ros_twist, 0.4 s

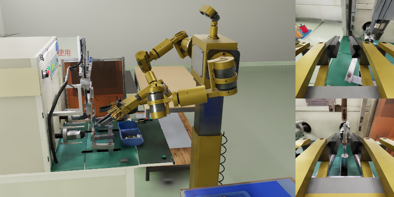R 610 -137 150, 98 2 -18, 2 -100 0, 22. L 596 217 215, 84 27 -47, 29 -96 -3, 22. Camera 513 1776 917, -10 -93 -34, -99 10 0

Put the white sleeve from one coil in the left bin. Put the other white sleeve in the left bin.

right_twist: {linear: {x: 0.000, y: 0.000, z: 0.000}, angular: {x: 0.00, y: 0.00, z: 0.00}}
right_gripper: {position: 0.023}
left_twist: {linear: {x: 0.011, y: -0.123, z: -0.100}, angular: {x: 0.03, y: -0.56, z: -0.38}}
left_gripper: {position: 0.023}
